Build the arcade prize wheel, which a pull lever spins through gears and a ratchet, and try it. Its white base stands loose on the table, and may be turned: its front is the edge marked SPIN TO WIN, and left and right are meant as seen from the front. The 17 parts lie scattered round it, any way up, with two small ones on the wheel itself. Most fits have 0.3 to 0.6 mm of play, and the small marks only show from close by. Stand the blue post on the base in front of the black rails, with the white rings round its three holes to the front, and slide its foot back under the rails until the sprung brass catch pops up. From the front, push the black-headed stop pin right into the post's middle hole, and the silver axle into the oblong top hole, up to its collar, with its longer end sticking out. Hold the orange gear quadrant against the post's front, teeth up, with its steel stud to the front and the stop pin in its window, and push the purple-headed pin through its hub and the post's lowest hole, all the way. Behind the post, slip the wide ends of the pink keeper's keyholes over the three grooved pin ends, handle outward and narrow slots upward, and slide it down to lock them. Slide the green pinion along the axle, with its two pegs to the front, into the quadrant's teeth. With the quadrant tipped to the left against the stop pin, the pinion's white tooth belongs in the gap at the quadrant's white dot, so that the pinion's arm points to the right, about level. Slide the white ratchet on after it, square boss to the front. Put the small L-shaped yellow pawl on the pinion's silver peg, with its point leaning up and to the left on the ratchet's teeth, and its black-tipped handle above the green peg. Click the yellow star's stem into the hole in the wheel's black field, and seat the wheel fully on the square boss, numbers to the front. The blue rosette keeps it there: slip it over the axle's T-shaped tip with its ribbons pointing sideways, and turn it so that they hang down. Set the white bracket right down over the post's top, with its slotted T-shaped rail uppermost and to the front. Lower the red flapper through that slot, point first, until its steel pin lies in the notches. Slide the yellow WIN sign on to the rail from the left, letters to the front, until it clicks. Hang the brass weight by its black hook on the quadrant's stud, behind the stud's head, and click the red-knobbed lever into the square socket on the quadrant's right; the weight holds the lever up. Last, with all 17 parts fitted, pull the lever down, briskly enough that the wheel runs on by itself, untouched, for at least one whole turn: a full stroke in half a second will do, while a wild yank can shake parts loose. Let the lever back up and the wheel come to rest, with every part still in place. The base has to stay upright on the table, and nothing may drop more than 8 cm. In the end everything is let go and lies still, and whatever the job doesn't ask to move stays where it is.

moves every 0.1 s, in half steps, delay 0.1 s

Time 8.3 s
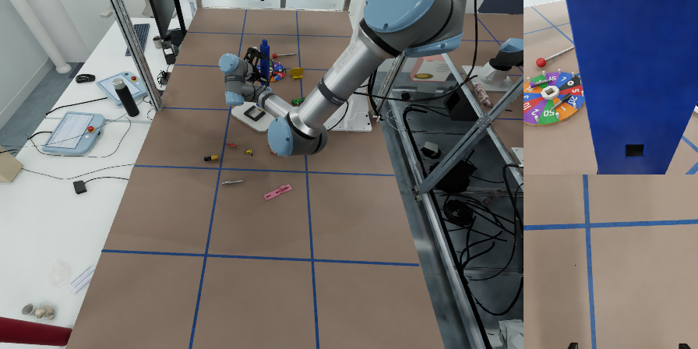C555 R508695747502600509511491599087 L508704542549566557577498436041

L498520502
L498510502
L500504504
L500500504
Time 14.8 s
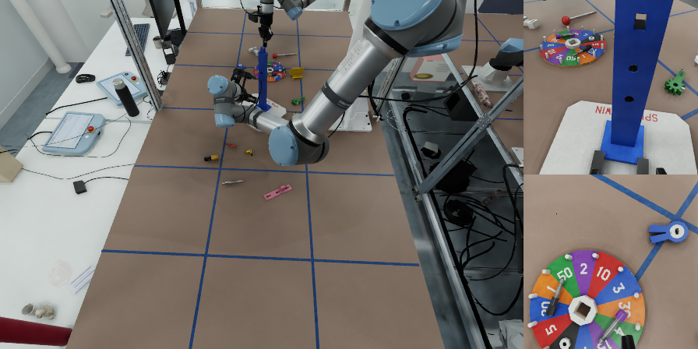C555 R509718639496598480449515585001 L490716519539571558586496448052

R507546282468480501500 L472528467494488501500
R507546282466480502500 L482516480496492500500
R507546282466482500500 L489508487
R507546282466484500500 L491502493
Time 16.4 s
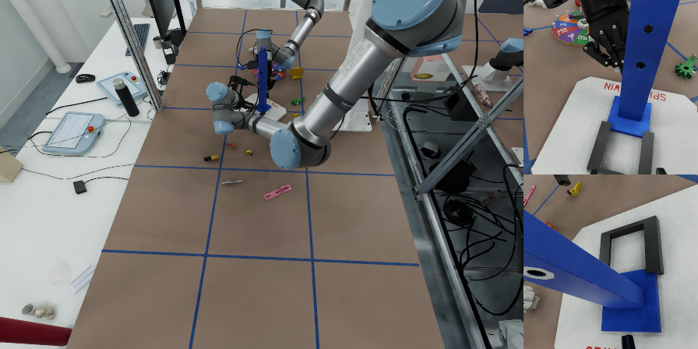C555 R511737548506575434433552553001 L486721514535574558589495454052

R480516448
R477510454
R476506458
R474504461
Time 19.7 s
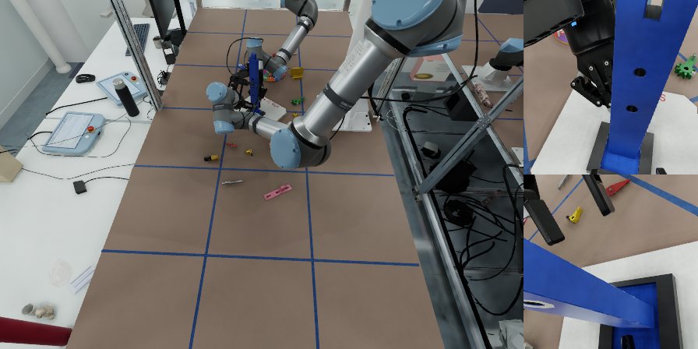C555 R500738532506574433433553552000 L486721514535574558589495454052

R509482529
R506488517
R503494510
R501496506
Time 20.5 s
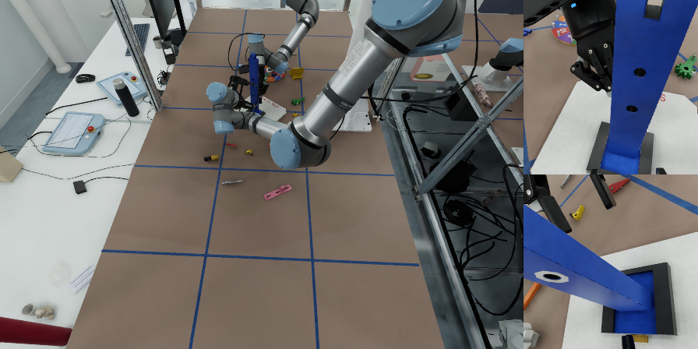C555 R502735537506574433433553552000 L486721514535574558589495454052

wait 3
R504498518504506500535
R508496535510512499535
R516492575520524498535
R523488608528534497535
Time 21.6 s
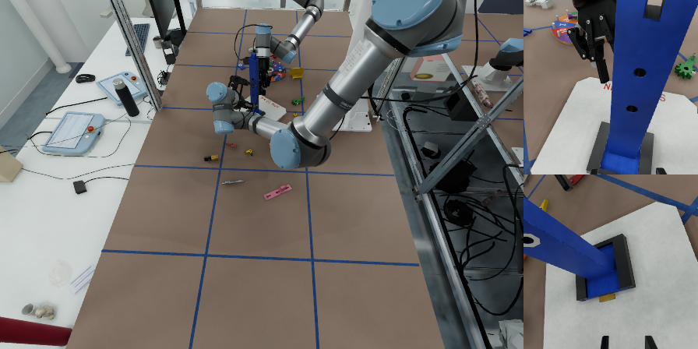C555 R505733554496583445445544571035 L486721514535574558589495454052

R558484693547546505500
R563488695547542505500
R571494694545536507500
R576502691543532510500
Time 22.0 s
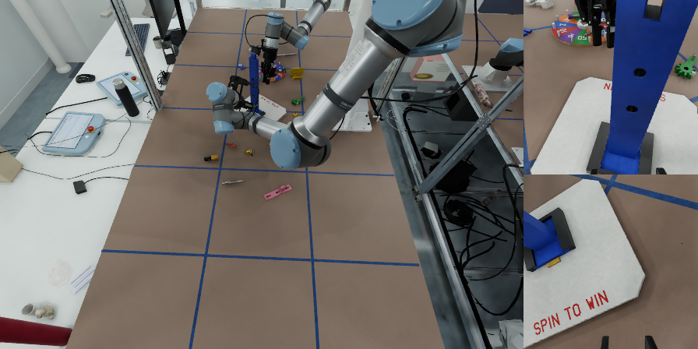C555 R511731577485592464460528587035 L486721514535574558589495454052

R579506677539524510500
R577510663535518510500
R569512638529514509500
R561512618525510507500
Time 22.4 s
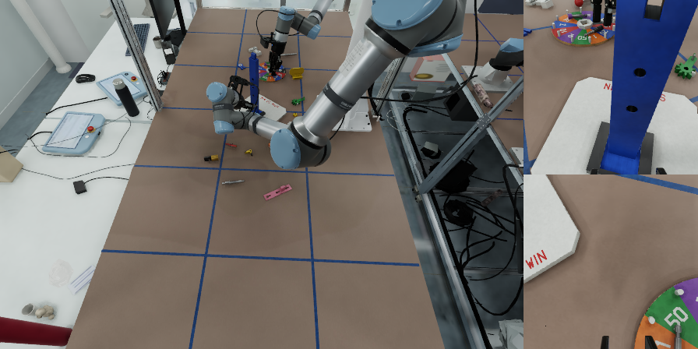C555 R520732599479596482470511595035 L486721514535574558589495454052

R546510590519506506500
R535508569515504505500
R523504544508502503500
R515502525
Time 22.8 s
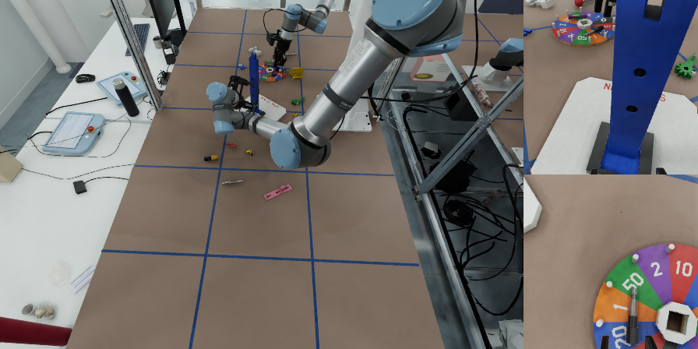C555 R526733611476597491473502596035 L486721514535574558589495454052

R509502513
R505502506
hold
hold
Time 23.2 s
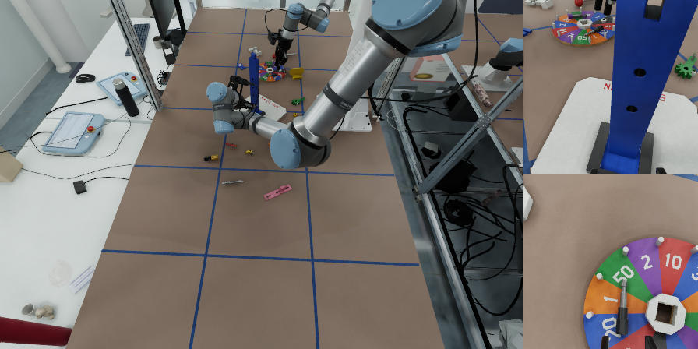C555 R527733614475597493473500596035 L486721514535574558589495454052

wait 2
R498512496500506500500
R495524494500512500500
R491534493500512500500
R489540493500512500500
R487544493500508500500
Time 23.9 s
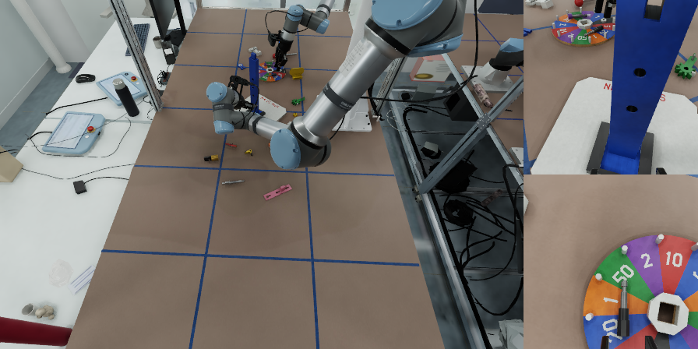C555 R527736613475597494476500597035 L486721514535574558589495454052

R487544493
R489540495
R490536497
R492530497
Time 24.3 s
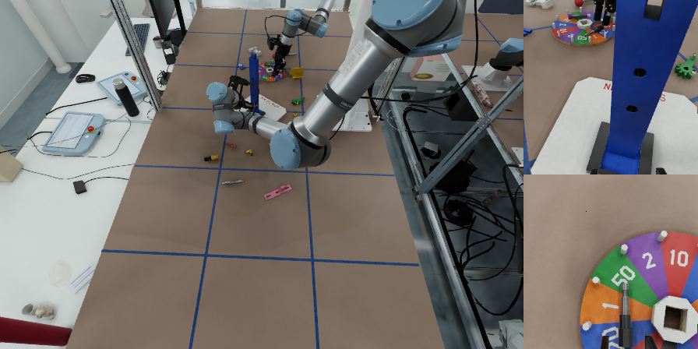C555 R526741612474597494479500598035 L486721514535574558589495454052

R492526497
R494518499
R496512498
R498508498500500500465
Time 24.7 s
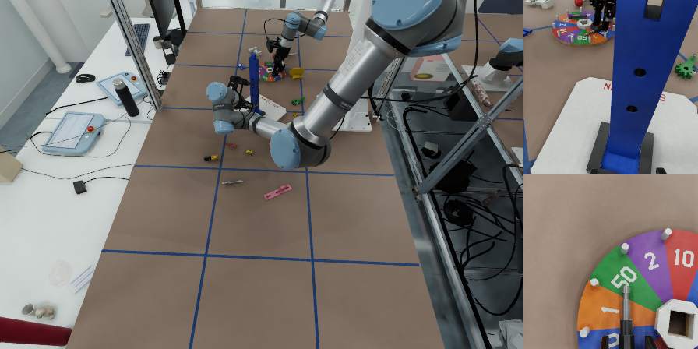C555 R525744612474597494479500598035 L486721514535574558589495454052

R498504498500500500465
R498502498500500500465
hold
R500500500500500500475
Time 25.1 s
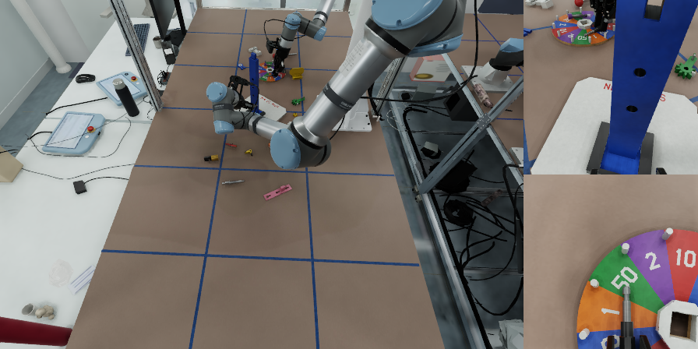C555 R525744612474597494479500598019 L486721514535574558589495454052

R500500500500500500487
R500500502500500500487
R500500502500500500487
R500478500
R500458500
R500434496
R499418490498498498490
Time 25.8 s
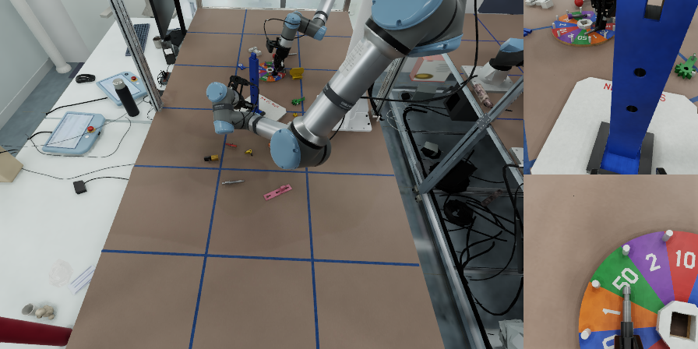C555 R525743612474596494479500598013 L486721514535574558589495454052

R494412462491494495490
R488412439487490491490
R479412398478480486490
R472412366472474483490
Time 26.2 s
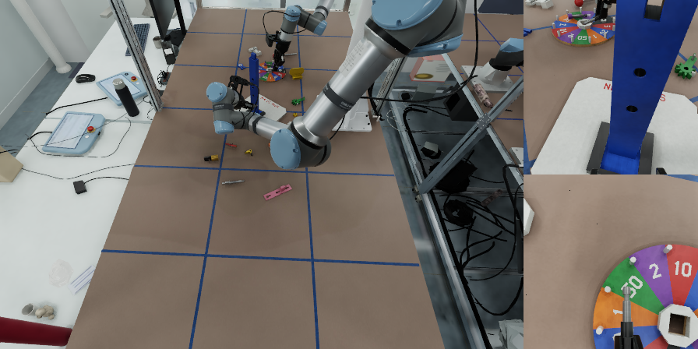C555 R524733608476597491477503597013 L486721514535574558589495454052

R467410341466466481490
R464410327462462482490
R463410321460456482490
R463410317458454484490
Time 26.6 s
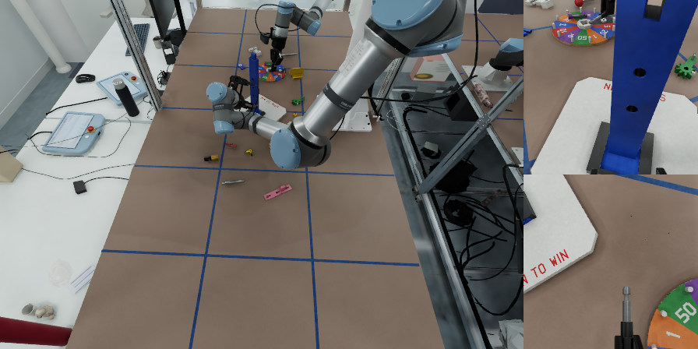C555 R521723590486596476466518592013 L486721514535574558589495454052

R463410317458450484490
R463410319458448486490
R464414331461448488490
R467418341463450490490
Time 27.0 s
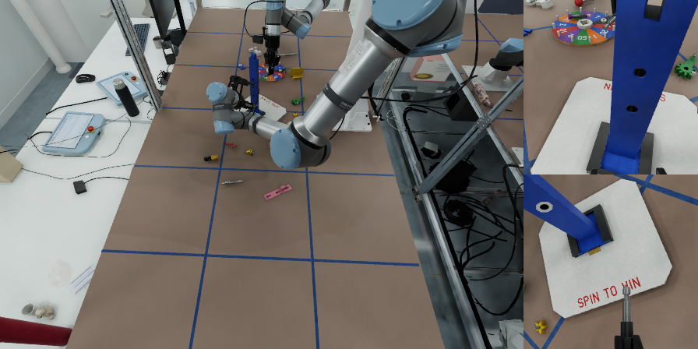C555 R516713568499591458451536579013 L486721514535574558589495454052

R469430362469456493490
R471440380473462495490
R470456403481472496490
R465470417486480497490
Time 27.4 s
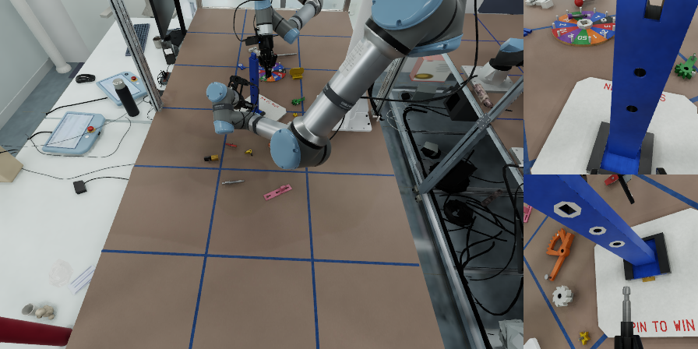C555 R512704551511584447439548563013 L486721514535574558589495454052

R465480435492488499490
R466488447496494500490
R474492465
R484496478
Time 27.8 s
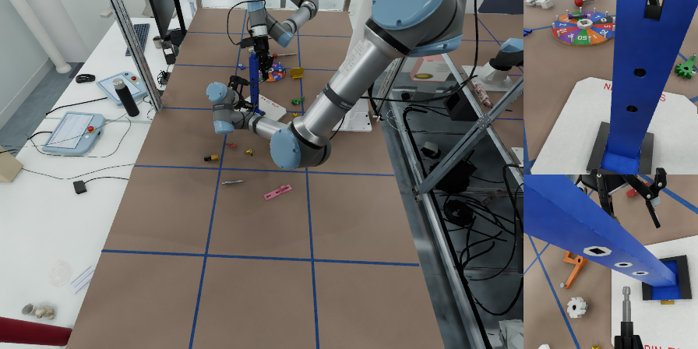C555 R509702542515582444435551557013 L486721514535574558589495454052

R491498489
R495498494
R496498498
hold
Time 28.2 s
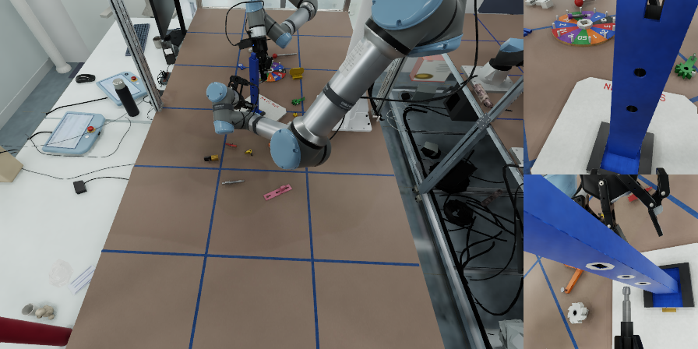C555 R507701540515582444435551557013 L486721514535574558589495454052

hold
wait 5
L500490498507506513500
L500480498513510525500
L500460496526518554500
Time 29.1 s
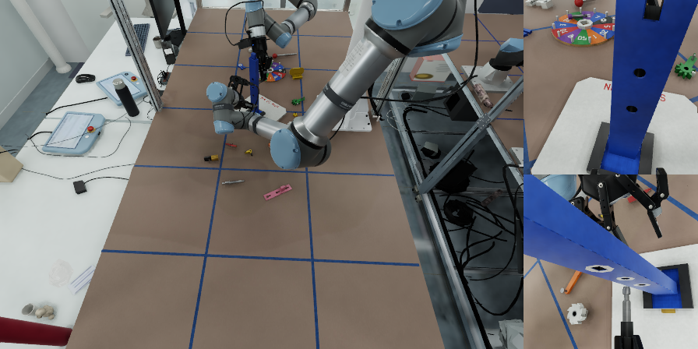C555 R507701540515582444435551557013 L486720514534574559589496454052

L501442494538524574500
L503422494548530597500
L505408493554532613500
L505398493557530621500
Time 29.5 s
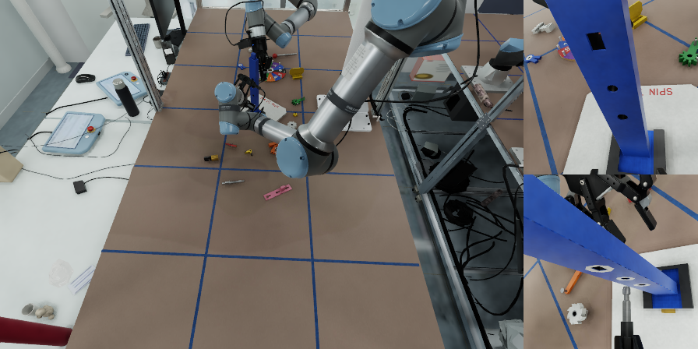C555 R507701540515582444435551557013 L486715513519572566581527447052

L505392493559528624500
L505394493556522615500
L507400491551518607500
L507414491544512590500
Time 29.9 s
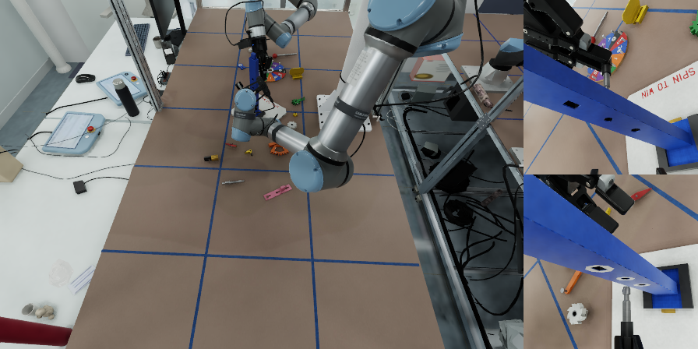C555 R507701540515582444435551557013 L486703512495558582548573452052

L507426491538508576500
L505444493528504557500
L506458495522502542500
L504472498515500527500
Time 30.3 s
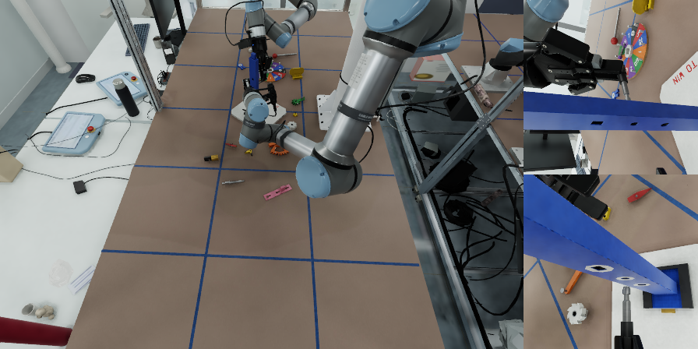C555 R507701540515582444435551557013 L486693511482539590519591464052

L504484500508500515500
L502492500505500508500
hold
hold
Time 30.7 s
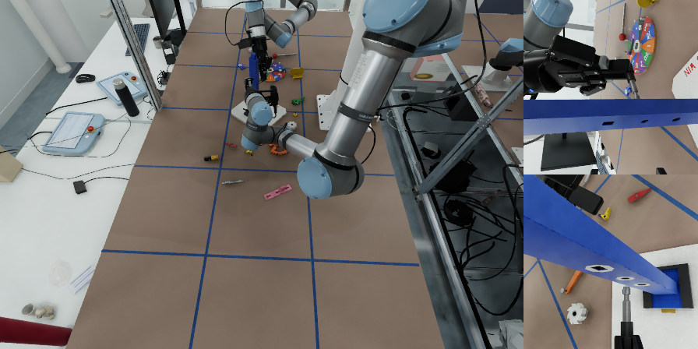C555 R507701540515582444435551557013 L486691511479533592511594468052

hold
hold
hold
hold
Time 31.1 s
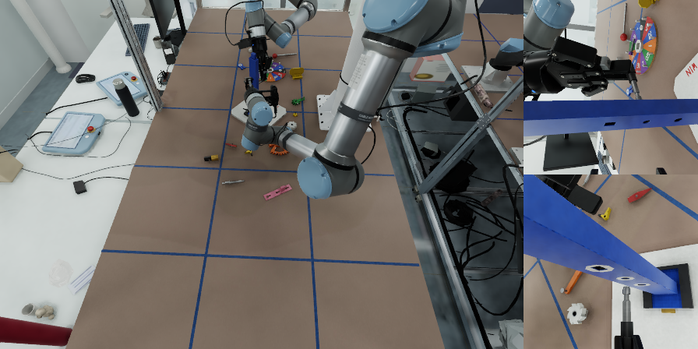C555 R507701540515582444435551557013 L487690511479533592510594469052

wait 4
R500500496
R497502494498500504490
R495502492
R493500489
R491500489
R491500489
R491500489
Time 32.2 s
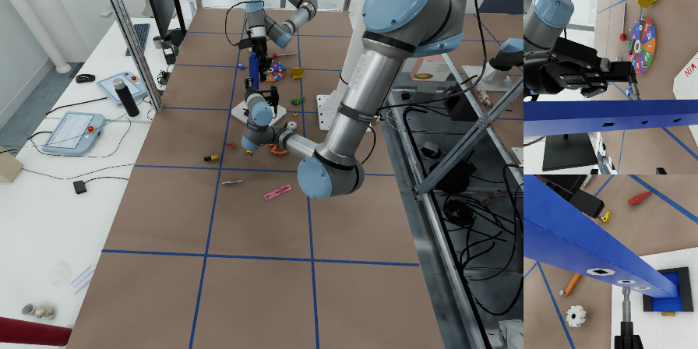C555 R506701539514582444434550556013 L487691511479533592510594469052

R491500491
R491500491
R491500491
R493500493
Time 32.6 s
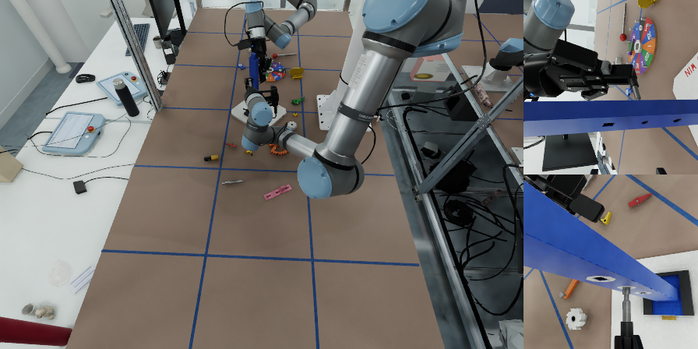C555 R505701538514582444434550556013 L487691511479533592510594469052

R493500495
R496498496
hold
hold
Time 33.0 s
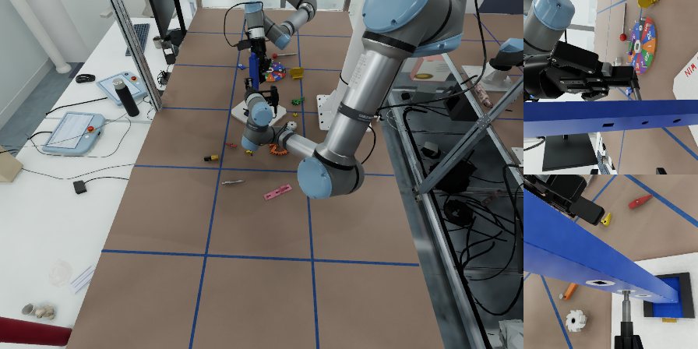C555 R505701537514582444434550556013 L487691511479533592510594469052

hold
R493500495
R491500491
R487500487
R486500485502500500490
R484500484
R484500484
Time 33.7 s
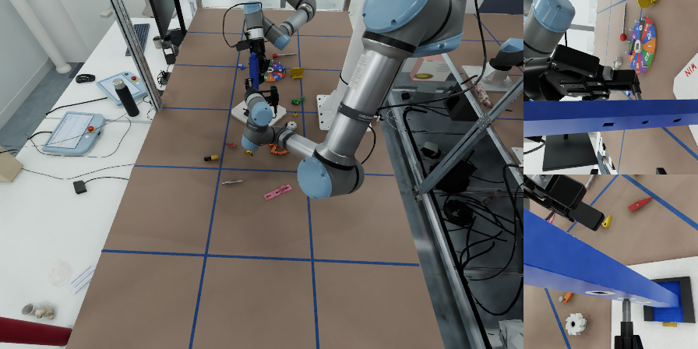C555 R504701536514582444434550556013 L487691511479533592510594469052

R484500484
R486500483
R486500483
R486500483
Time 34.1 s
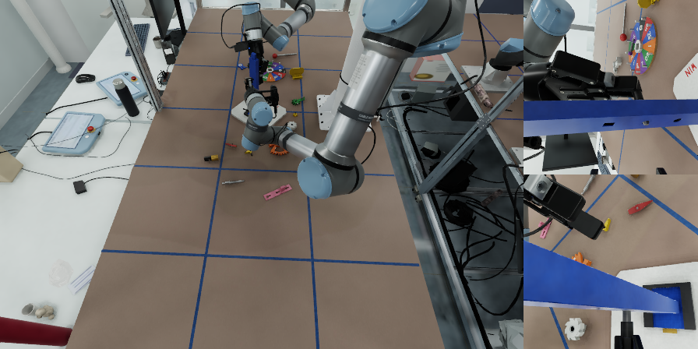C555 R502701534514582444434549557013 L487690511479533592510594469052

R489500487
R491500493
R496500496
hold
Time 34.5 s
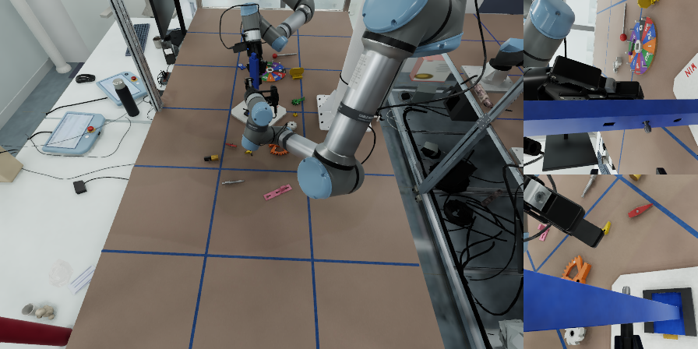C555 R500701532514582445434549557013 L487690511479533592510594469052

hold
hold
hold
R500500500502500500514
R500500500502500500514
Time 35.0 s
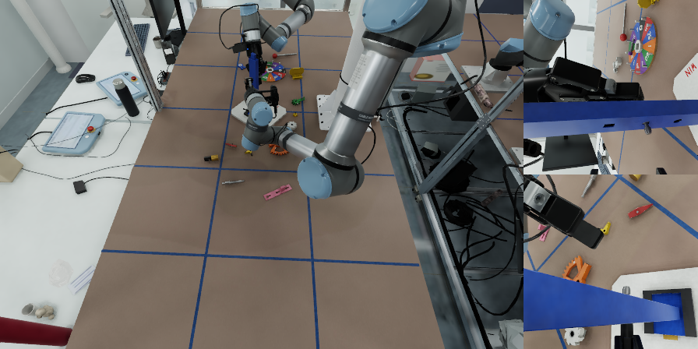C555 R500701532514582445434549557013 L487690511479533592510594469052

R500500500502500500514
R500500502500500500514
R500500502500500500512
hold
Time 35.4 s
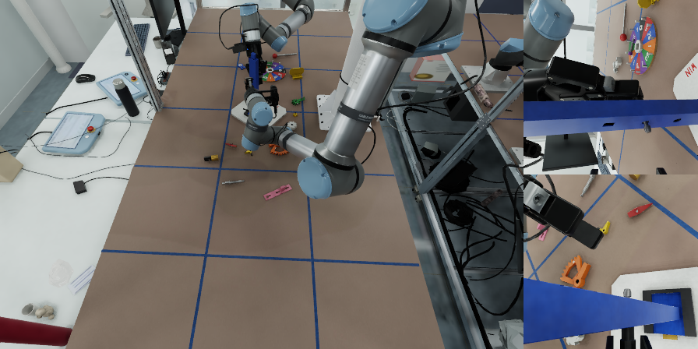C555 R500701532514582445434549557027 L487690511479533592510594469052

R499486510
R496472521
R493458531
R492446537
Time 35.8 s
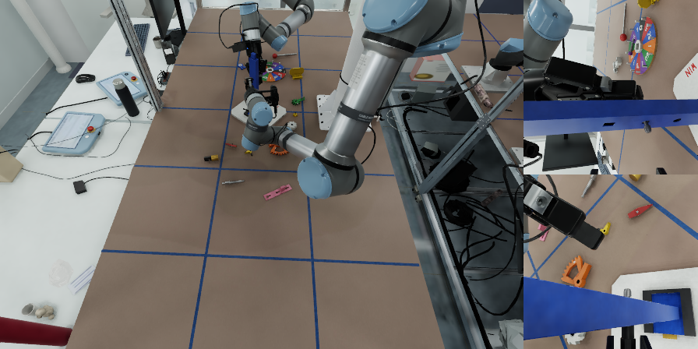C555 R500700533514582445434549557026 L487690511479533592510594469052

R492450535
R493454533
R496468523
R498480516
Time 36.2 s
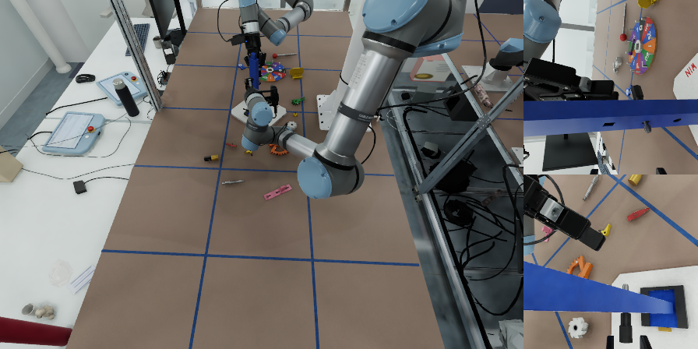C555 R499694537514582445434549557026 L487690511479533592510594469052

R499490508
R501496506
hold
hold
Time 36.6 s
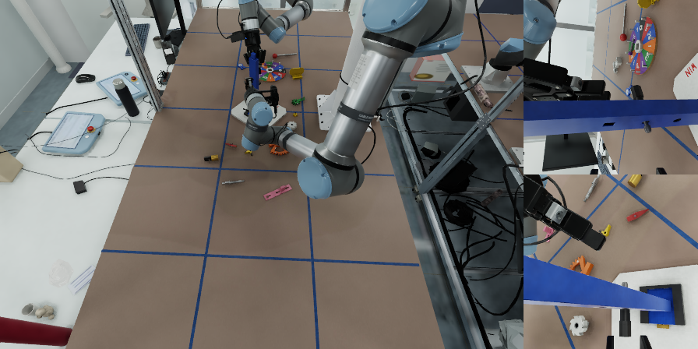C555 R499692538514582445434549557026 L487690511479533592510594469052

hold
hold
hold
R485512508500500504500 L499506488497494490479
R468522517503498510500 L497514476494490481479
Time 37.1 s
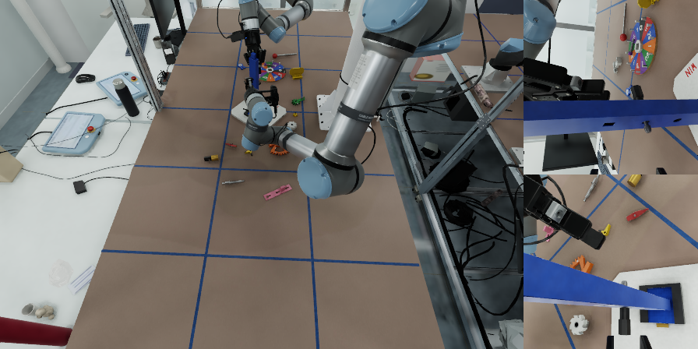C555 R499692538514582445434549557026 L487690511479533592510594469052

R434546539508498517500 L493526450488478461479
R406564560513496527500 L490538427482468444490
R387576572515494531500 L486550403478454426494
R378584579517494532500 L484558387477442414500
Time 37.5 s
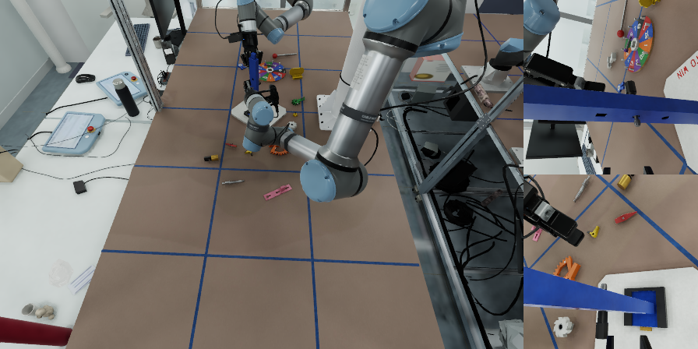C555 R492696542509584447431544557026 L486693507477540589525591466031

R385578574517492530500 L483562375476432408500
R397570569517494526500 L482564369476426406500
R419556555514494521500 L482566365478418406500
R438540541512496515500 L482566365478414408500
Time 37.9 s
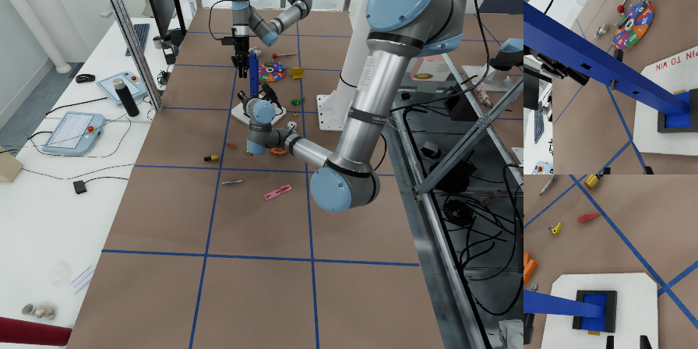C555 R479706551500589453424531558026 L484700493473558577564570470031

R458524524507496509500 L484566363481408412500
R473514515505498506500 L484566363481404414500
R485506508 L484566363481400418500
R490502503 L484566363481396419500
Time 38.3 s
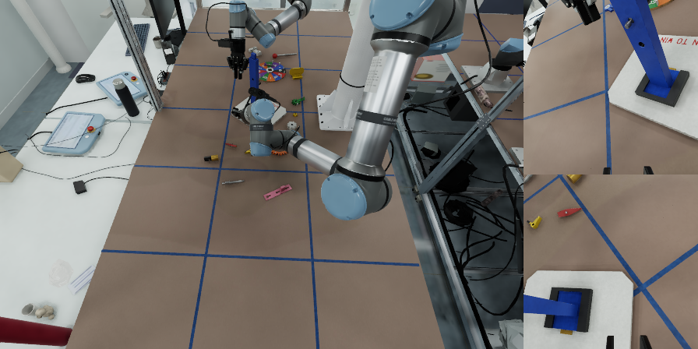C555 R473710555497590457422525558026 L481708477473574561592538495031

R494500501 L484566363482392423500
R496500498 L486564363482388427500
R496498498 L486564363481384432500
R498498498 L486564363481382436500
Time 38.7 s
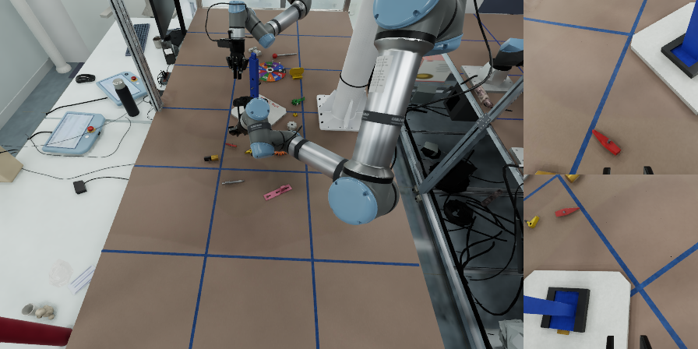C555 R473710555496590457422524558026 L479716461476587543593508535031

L486564365480378440500
L486564365480376444500
L486564365478376448500
L484562367477376452500
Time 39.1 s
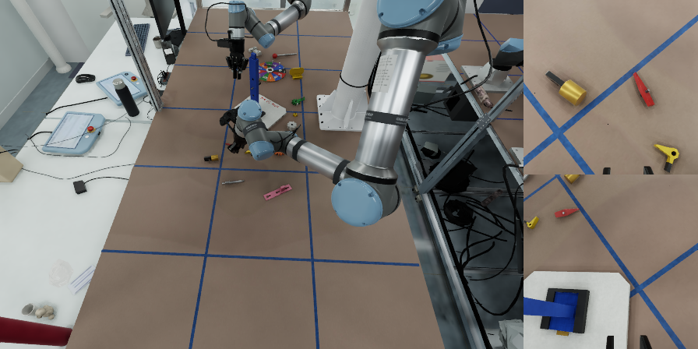C555 R472710555496590457422524558026 L477724445483595525565492576031

L485558377478382458500
L488552387478390464500
L490544403481404470500
L491538416483418476500
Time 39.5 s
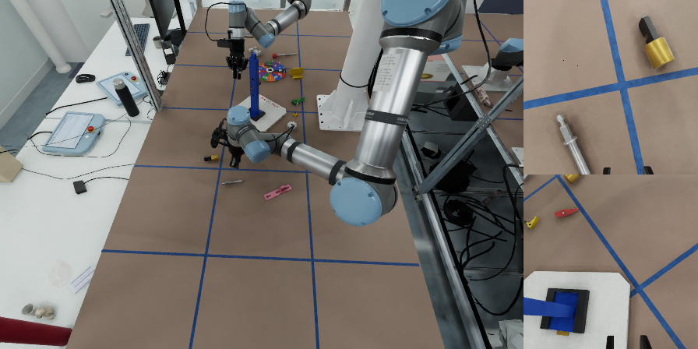C555 R472710555496590457422524558026 L476731430492599510519492598031

L493530436486436483500
L495522450489452487500
L497516468493468493500
L498510480495480494500
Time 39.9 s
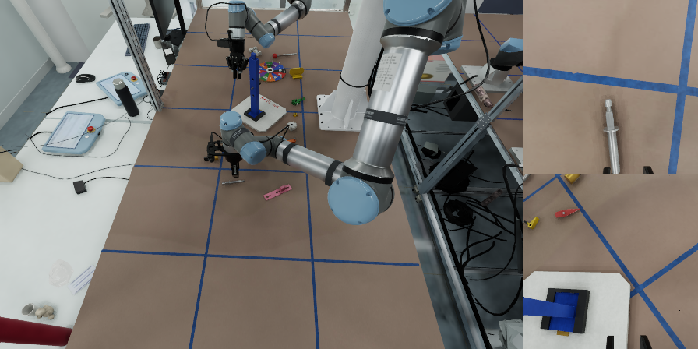C555 R472710555496590457422524558026 L475735422499600502490498599031

L499506488498490498500
L499502494
L500502496
hold
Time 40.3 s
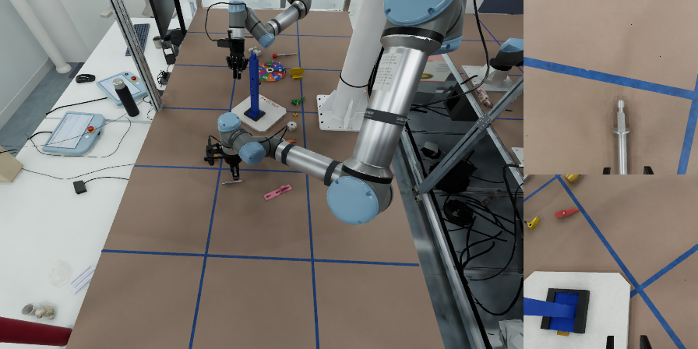C555 R472710555496590457422524558026 L475736420500600501484499599031

hold
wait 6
L502502500499500506500
L504506502497500514500
L506510501496500523500
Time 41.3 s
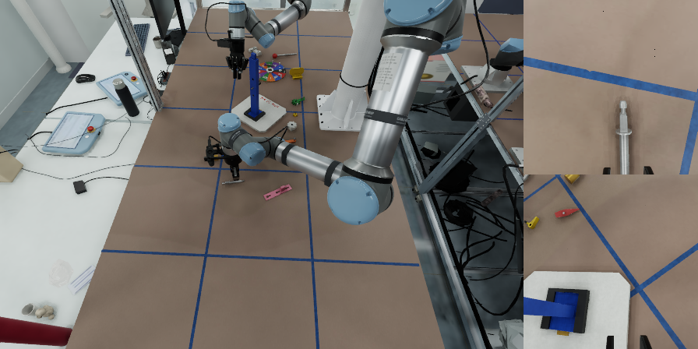C555 R472710555496590457422524558026 L474736419499600500484499599031

L511516505495500531500
L511518505494500535500
L511518507494498537500
L509522507495498531500
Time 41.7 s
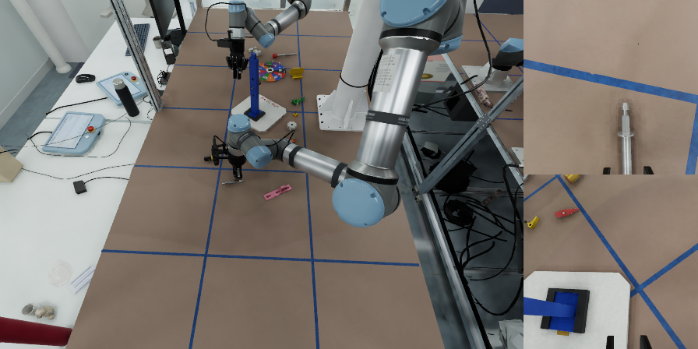C555 R472710555496590457422524558026 L475738419488599498484500599031

L505526506497498524500
L500532504498500516500
L496536504499500510500
L496538502
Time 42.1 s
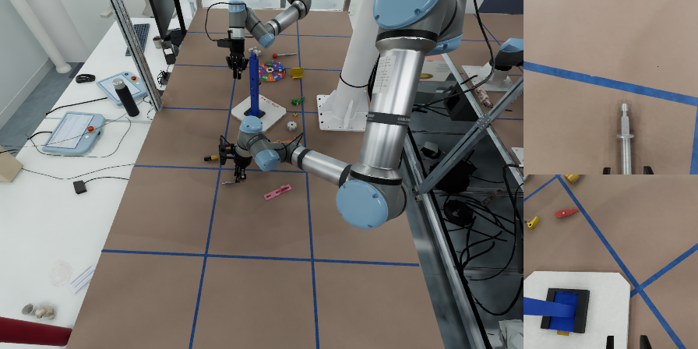C555 R472710555496590457422524558026 L475741419477597496483500599031

L494536501
L494532503
L494526503
L496520504
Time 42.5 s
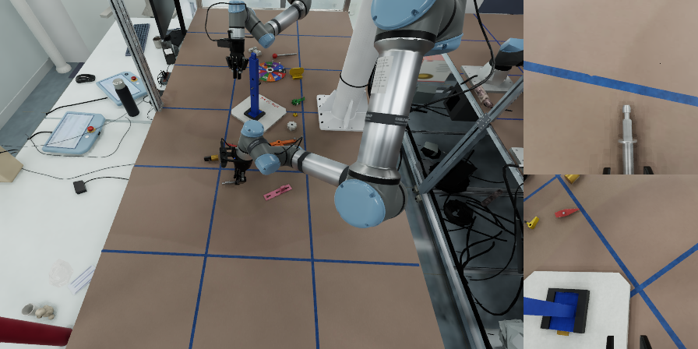C555 R472710555496590457422524558026 L475745419475597496483500599031

L498512504
L500508504500500500468
L502504504500500500468
L502502504500500500468
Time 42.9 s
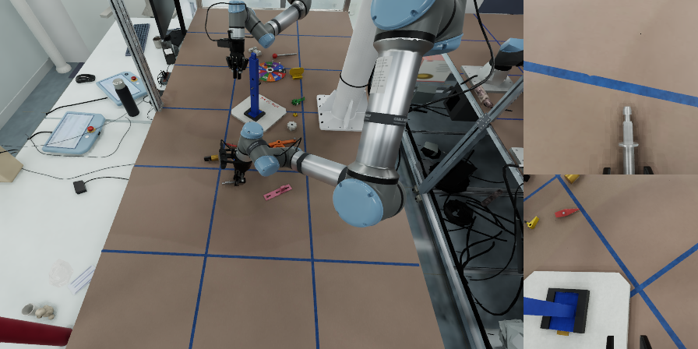C555 R472710555496590457422524558026 L474746419475597496483500599031

L502502504
L502502504500500500483
L502502504500500500491
L502500504500500500491
